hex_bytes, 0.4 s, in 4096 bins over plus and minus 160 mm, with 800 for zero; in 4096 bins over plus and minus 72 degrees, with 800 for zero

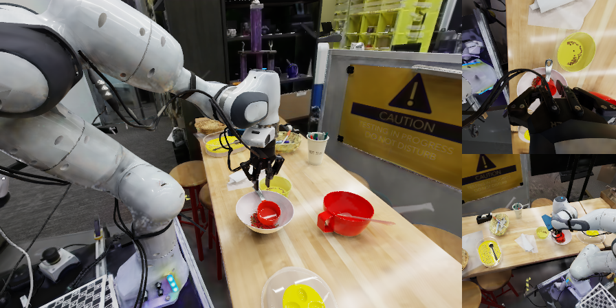R 74 430 596, 0 100 -1, 95 1 30, 35. Camera 551, -3 47 88, 100 6 0

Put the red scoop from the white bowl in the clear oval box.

8017FD80080080080098A
